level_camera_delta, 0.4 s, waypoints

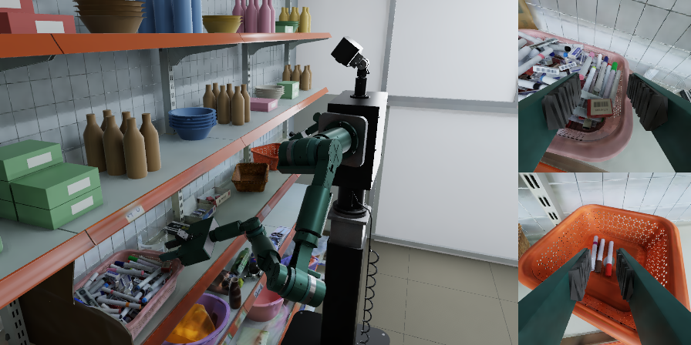R 160 646 2246, -72 58 39, 48 1 88, 28. L -287 642 1042, -90 41 17, 10 -18 98, 49. Camera 779, 0 34 94, 100 0 0

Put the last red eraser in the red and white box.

R500500500500500500501 L488546501496501473501
